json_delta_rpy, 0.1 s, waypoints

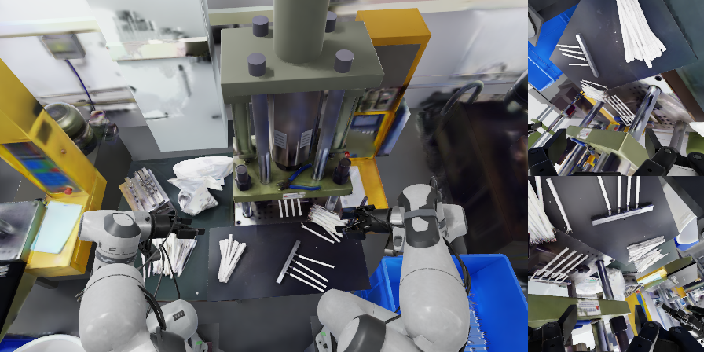R 315 -288 353, 29 75 -59, -79 54 30, 69. L 341 190 337, 22 -74 -64, 64 60 -48, 88. Camera -101 -28 1327, 53 -1 -85, -6 -100 -2

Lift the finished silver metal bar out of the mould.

{"right": {"position": {"x": -4.7, "y": 6.3, "z": -13.1}, "rotation": {"roll": 11.2, "pitch": 4.9, "yaw": -3.5}, "grip": 0.72}, "left": {"position": {"x": 4.8, "y": -33.0, "z": -21.7}, "rotation": {"roll": -9.8, "pitch": 5.6, "yaw": 2.5}}}
